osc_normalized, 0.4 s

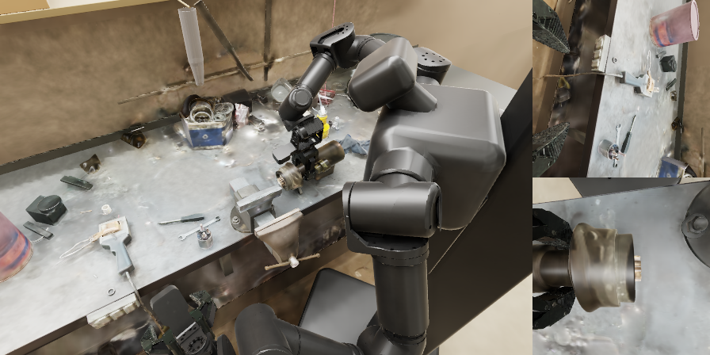R 288 -205 51, 9 -20 -98, 82 -54 19, 50. L 378 443 137, 75 -31 -59, -38 -93 1, 95. Camera 56 591 826, 31 -65 -70, -90 -43 -1

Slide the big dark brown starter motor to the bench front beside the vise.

[-0.010, 0.007, 0.005, 0.009, 0.012, -0.013, -0.33, 0.000, 0.000, 0.000, 0.000, 0.000, 0.000, -1.00]
